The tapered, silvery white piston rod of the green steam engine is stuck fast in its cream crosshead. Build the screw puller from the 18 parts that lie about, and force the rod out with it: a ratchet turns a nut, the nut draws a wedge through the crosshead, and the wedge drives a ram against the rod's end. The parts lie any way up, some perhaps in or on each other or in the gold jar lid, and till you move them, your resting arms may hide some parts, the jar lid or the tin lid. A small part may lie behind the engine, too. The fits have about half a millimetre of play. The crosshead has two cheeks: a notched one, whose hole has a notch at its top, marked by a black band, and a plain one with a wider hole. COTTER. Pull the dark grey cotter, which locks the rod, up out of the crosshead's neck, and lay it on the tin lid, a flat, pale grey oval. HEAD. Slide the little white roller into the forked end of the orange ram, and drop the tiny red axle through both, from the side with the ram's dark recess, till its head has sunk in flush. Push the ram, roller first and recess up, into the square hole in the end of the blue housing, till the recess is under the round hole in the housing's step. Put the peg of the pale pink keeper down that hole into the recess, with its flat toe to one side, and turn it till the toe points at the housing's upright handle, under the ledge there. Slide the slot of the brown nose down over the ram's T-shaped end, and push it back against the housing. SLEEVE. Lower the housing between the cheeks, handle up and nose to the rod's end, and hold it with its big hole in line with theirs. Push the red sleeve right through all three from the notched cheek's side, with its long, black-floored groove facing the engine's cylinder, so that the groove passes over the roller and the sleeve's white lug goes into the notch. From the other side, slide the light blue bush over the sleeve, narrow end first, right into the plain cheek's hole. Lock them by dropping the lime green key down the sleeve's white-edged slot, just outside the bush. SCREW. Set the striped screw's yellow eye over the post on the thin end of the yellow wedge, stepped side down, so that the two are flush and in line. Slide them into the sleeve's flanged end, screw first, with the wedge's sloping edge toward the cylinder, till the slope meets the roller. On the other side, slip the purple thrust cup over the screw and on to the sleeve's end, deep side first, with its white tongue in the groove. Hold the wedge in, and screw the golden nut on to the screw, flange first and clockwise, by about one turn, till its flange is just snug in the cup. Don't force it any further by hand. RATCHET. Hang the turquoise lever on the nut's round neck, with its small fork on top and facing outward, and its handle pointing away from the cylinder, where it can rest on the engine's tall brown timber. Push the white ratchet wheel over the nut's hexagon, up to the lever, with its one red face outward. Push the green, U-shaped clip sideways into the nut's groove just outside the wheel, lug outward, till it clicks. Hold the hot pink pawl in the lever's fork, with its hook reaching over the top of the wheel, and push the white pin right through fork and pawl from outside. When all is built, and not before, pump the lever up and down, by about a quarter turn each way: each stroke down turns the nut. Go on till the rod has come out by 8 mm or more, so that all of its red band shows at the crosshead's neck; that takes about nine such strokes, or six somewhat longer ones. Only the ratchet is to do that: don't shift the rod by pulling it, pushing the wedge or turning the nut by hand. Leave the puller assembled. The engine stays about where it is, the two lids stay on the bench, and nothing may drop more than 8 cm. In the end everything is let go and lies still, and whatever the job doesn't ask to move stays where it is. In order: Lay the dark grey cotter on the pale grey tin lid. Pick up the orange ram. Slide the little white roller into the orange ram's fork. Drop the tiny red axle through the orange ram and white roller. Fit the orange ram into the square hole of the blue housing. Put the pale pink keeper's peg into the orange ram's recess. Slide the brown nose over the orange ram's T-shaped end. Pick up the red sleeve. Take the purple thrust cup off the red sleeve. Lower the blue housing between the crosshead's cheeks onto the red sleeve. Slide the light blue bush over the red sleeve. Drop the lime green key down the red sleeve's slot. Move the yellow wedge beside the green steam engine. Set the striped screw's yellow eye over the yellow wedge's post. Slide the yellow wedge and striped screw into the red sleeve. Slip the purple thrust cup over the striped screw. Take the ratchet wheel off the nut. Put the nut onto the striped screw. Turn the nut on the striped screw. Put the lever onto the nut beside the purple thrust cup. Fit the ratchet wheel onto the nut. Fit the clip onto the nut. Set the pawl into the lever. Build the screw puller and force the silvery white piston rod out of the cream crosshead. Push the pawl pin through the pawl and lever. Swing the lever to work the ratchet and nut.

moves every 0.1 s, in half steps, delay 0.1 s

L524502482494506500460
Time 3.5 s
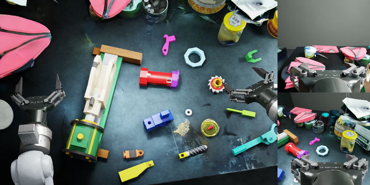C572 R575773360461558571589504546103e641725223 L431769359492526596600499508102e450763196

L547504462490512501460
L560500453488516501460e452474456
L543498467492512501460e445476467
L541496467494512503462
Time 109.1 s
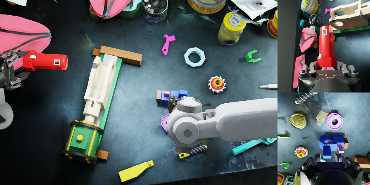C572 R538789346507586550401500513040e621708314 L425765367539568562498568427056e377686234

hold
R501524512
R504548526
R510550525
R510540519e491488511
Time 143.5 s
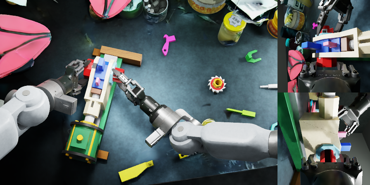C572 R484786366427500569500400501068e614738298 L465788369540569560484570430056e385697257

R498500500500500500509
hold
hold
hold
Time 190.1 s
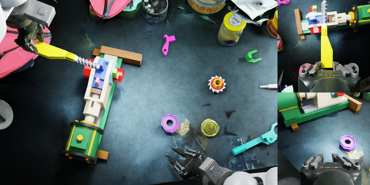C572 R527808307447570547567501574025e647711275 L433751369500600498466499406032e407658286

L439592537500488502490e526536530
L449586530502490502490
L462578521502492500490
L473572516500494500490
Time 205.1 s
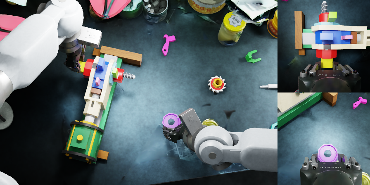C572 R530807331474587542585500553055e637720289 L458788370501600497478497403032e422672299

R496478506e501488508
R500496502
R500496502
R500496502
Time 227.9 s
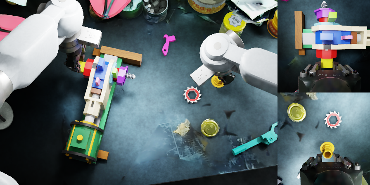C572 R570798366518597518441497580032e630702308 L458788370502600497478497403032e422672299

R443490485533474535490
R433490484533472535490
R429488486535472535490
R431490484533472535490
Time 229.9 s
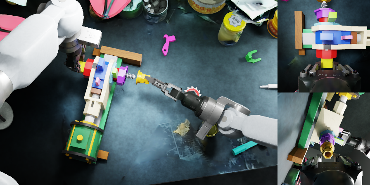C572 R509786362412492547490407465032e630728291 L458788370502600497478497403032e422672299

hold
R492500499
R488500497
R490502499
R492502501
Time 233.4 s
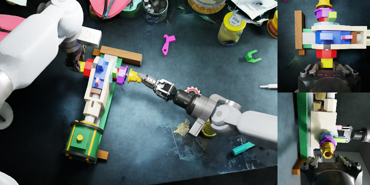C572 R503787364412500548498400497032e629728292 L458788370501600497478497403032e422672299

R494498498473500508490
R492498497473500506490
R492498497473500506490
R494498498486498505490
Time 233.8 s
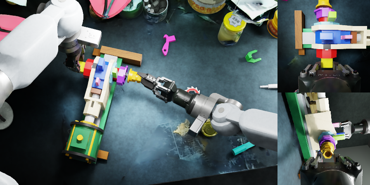C572 R503787364413505548503401516032e630727292 L458788370501600497478497403032e422672299

R494496498
R494498500
R494498500
R494498498
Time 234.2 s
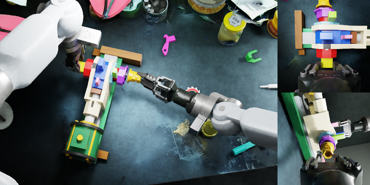C572 R503787364412506548504402520032e631726292 L457788370501600497478497403032e422672299

R494496498
R494496498
R494498498
R494498498
R494496498
R494496498
R494498498
R494498498
R498498496473500506490
R502500494449498510490
R502498494443498513490
R502498496443498513490
R500498498443498513490
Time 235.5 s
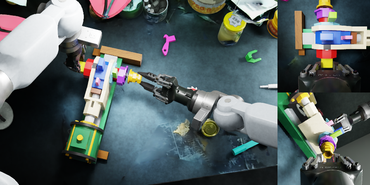C572 R503788363411515544512416553032e633724292 L458788370501600497478497403032e422672299

R500498498443498513490
R498500498443500515490
R498500500443500515490
R498498500443498513490
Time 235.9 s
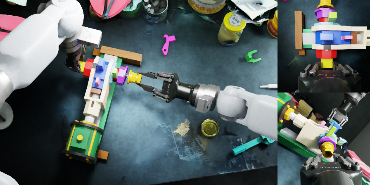C572 R503788362409523535519449584032e633721293 L458788370502600497478497403032e422672299

R498498500443498513490
R498500500443500513490e490510503
R498500502443500513490e488516503
R498500500441500515490
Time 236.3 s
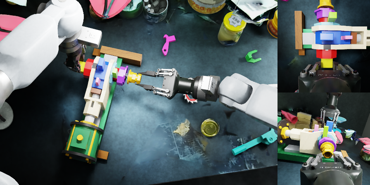C572 R502788362406526522522496598032e632722295 L458788370502600497478497403032e422672299

R498500500441500515490
R498500500443500513490
R498500502443500513490
R496500500443498515490
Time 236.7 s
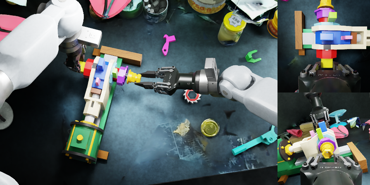C572 R502788361403523511520540589032e628724297 L458788370502600497478497403032e422672299

R496500500443498515490
R496498500441500515490
R496498500441500515490
R496498500441500515490
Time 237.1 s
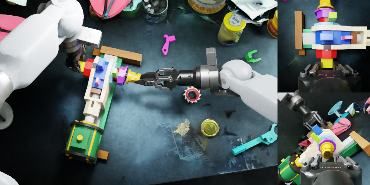C572 R501788360401516503514572567032e624728299 L458788370502600497478497403032e422672299

R496498500441500515490
R496498500441500515490e470526503
R498498500441500515490
R498496500441500515490
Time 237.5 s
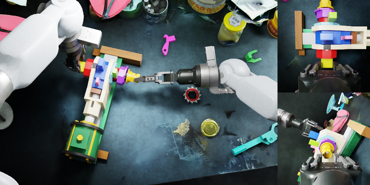C572 R501787360400505498504597525032e617732301 L458788370502600497478497403032e422672299

R496498500441500515490
R498498500465500511490
R498500498492498501490
hold
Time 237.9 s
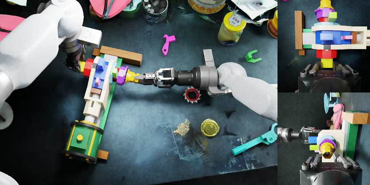C572 R500787360400498497498600499032e614732304 L458788370502600497478497403032e422672299

hold
hold
hold
R500498500500500502521
R500498500500500502521
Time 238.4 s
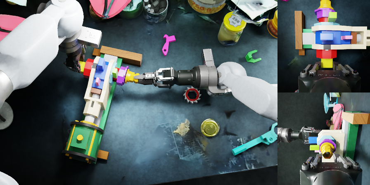C572 R500787360400497497497600499032e614732304 L458788370502600497478497403032e422672299

R500500500500500500518
R500504500500500500506
hold
hold
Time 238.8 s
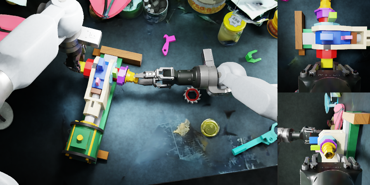C572 R500786360400497497497600499051e614732304 L458788370502600497478497403032e422672299

hold
R528502502504500498500
R557504509506502497500
R549502512537504489500
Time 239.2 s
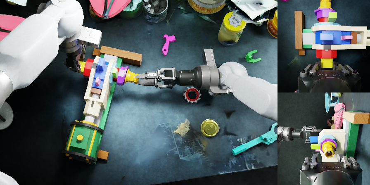C572 R503786360400497497497600501051e615731304 L458788370502600497478497403032e422672299

R519498508566504483500e540456503
R498484500574500484500e540456501
R497488494574498480500
R498488496574500482500
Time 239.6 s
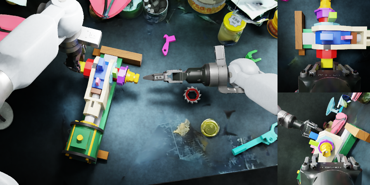C572 R508788361401510501510589544051e622724303 L458788370502600497478497403032e422672299

R496482496574500484500
R497484494574498484500
R497486492574498484500
R497490492574500484500
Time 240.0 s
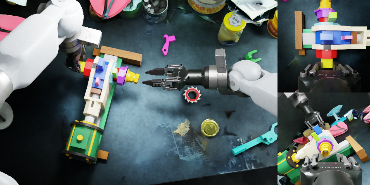C572 R508787362403522512521544588051e631718299 L458788370502600497478497403032e422672299

R495490488572500484500e528490474
R495490488572498484500e524494474
R495490490572498484500
R497492490574500484500
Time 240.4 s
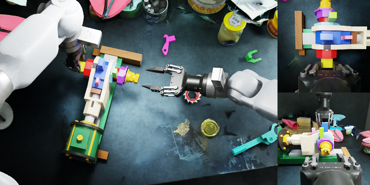C572 R508786362406526523523495597051e635716295 L458788370502600497478497403032e422672299

R495496486572500484500
R495502484570500484500
R497502486572498484500
R499506488570500484500
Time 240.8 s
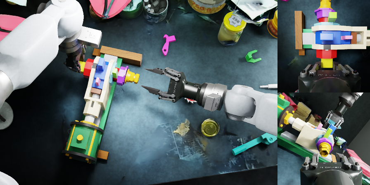C572 R507785361409521537519441579051e637716292 L458788370502600497478497403032e422672299

R497508490570500484500
R495508488572500482500e491534483
R499510492572502482500e489536483
R502508498570502484500
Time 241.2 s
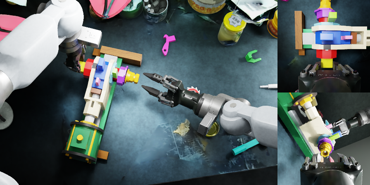C572 R507785359411510545508407536051e635721290 L458788370502600497478497403032e422672299

R502510500572502482500
R502514500572502482500
R500516496570500482500
R502514500572500480500
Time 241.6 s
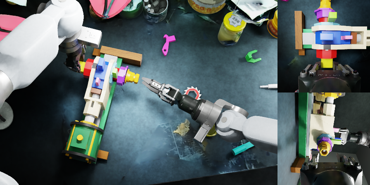C572 R506785359412494547494403476051e631728290 L458788370502600497478497403032e422672299

R504514504572502480500
R504514504541502489500
R502512502508500497500
R502506498
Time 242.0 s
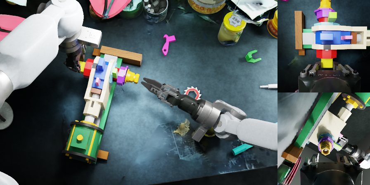C572 R507786359412486544486416447051e627731291 L458788370502600497478497403032e422672299

Re503506492
hold
hold
hold
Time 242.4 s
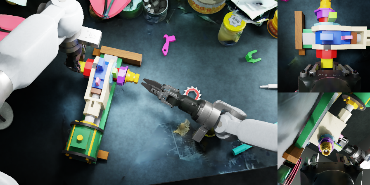C572 R507786359411487544486416447051e627732291 L458788370502600497478497403032e422672299

hold
R483498511502500500500
R466494519504500498500
R462492519
R470490518
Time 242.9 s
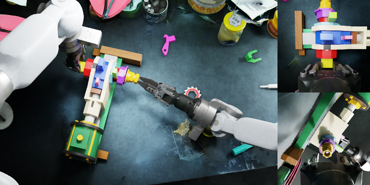C572 R503786361411487544486417446051e625733292 L458788370502600497478497403032e422672299

R485496509
R494496503
R500500502502500500460
R500500502502500500460
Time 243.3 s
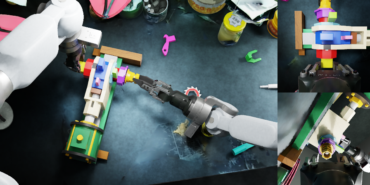C572 R500786362411487544486417446041e623734293 L458788370502600497478497403032e422672299

R500500502500500500460
R500498500500500500473
R500498500500500500473
R500500500500500500473
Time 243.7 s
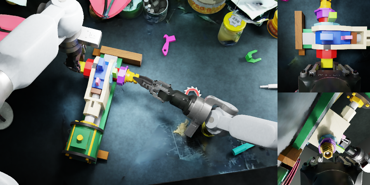C572 R500786363411487544485417446028e624733293 L458788370502600497478497403032e422672299

R500500500475500506490
R502500500453500512490
R500498498445500513490
R500500498445500513490
R500500496445500513490e521490484
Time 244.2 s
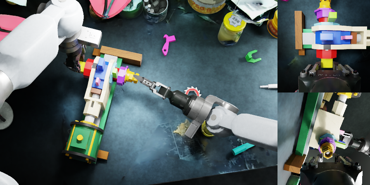C572 R500786363412494547493403475028e626732292 L458788370502600497478497403032e422672299

R498500496443500513490e519490486
R498498498443500515490
R498498496445500515490
R498500496445498513490
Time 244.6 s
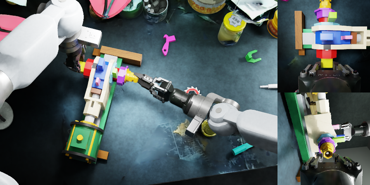C572 R500786363412505548504402517028e630729290 L458788370502600497478497403032e422672299

R496498498445498513490
R498498500447498514490
R496496498447498514490
R496498498445498513490
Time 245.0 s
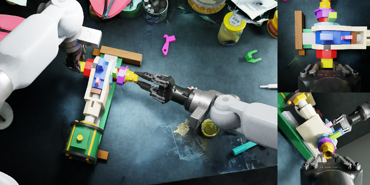C572 R500787363411515543513418555028e632726290 L458788370502600497478497403032e422672299

R496496498445498513490
R496496500447498514490
R496496500447498514490
R496496500447498514490e496504504
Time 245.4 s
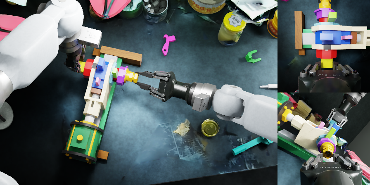C572 R500788363409522535520449584028e632724292 L458788370502600497478497403032e422672299

R496496500447500514490e492508503
R496494502469500509490
R496496502494500503490
R496494502
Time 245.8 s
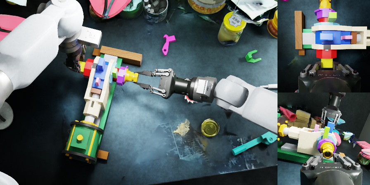C572 R500788363407525528522477595028e631725292 L458788370502600497478497403032e422672299

R496494502
R496496500
R496496500
R496496500
R498496500
R498496500
R498496500
R498496500
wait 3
R498500500476500504490
R496502500453502506490
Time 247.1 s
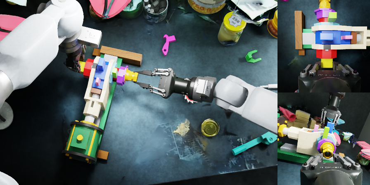C572 R499788363407525527523484596028e631725293 L458788370502600497478497403032e422672299

R498502500447500508490
R498502500447500512490
R500502500447498512490
R500502500447498512490
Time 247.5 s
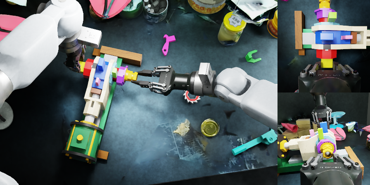C572 R499788362405527517523524594028e629726295 L458788370501600497478497403032e422672299

R498502500447498514490
R498502498447500514490
R498502498445500511490
R498500498445498513490
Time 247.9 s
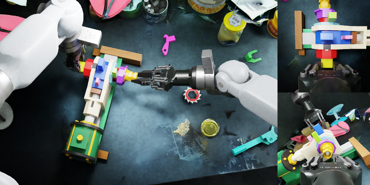C572 R499788362403522507519561577028e624729297 L458788370501600497478497403032e422672299

R500500500445498513490e469526505
R498500498445498513490e470526503
R498498498445500515490
R498498498445500515490
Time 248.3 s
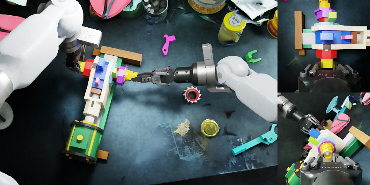C572 R499787361401515500513585551028e620732298 L458788370501600497478497403032e422672299

R502500498467500509490
R506500499490498503490
R506500497e503486510
R506500497e505486510
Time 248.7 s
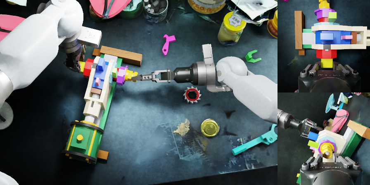C572 R499787361400509498508593535028e617734299 L458788370502600497478497403032e422672299

R506500497
R506500497
R504500496
R504500496
R504500498
R504500498
R504500498
R504500498
R504500498
R504500498
R504500498
R504500498500500500514 L500500500500500500514
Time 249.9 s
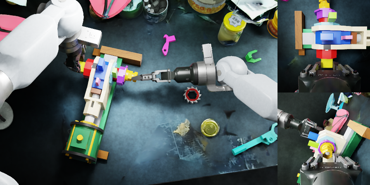C572 R499787361400509497508594535028e617733300 L458788370502600497478497403032e422672299

R504500498500500500511 L500500500500500500511
R504500498500500500509 L500500500500500500510
R502506500
R502506500
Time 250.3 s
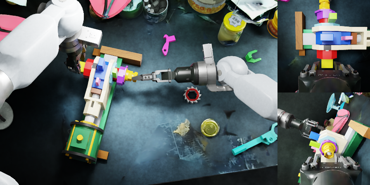C572 R499786361400508497507594535037e618732300 L458788370502600497477498403042e422672299

R502506500
R502504500
R522502500 L498482500
R542500500 L498462502
R566494498502498498500 L498440502
R581492493506494497500 L500428502
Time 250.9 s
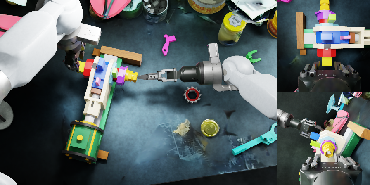C572 R505786361400508497507593535037e620730300 L458783370501600497477497403043e421670299

R590486477521482488495e546442504 L500454502
R589480465536474483495e549428508 L502484500
R596480458542468481500 L500504494
R598492450540468483500 L500502496
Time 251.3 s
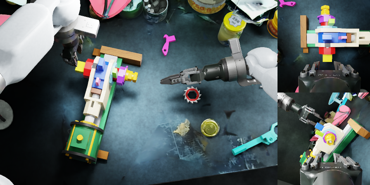C572 R523783355403519486508585552034e629720299 L458775371502600498477498403043e421665298

R604502451540468483500 L500502496
R607508447540468481500 L500502496
R609510449540468483500 L500502496
R611512447540468483500
